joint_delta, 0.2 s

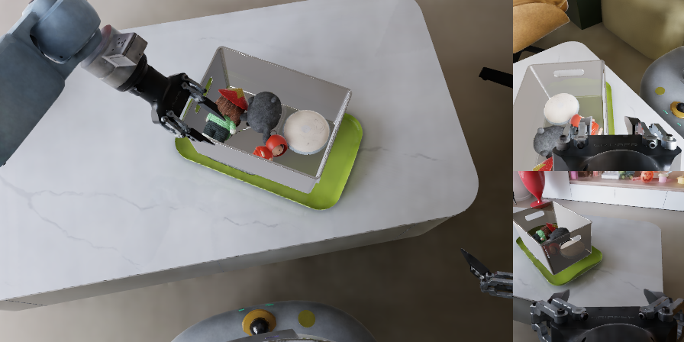R joints -145 74 87 133 42 -7 -38, 195 -385 242, 78 23 -59, 27 -96 -1, 104. L joints -17 -57 54 -70 -33 -5 79, 462 9 218, -35 -61 -71, -83 55 -6, 47. Camera 117 2 1016, 31 -6 -95, -19 -98 0

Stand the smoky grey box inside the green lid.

L470510493510481503536507
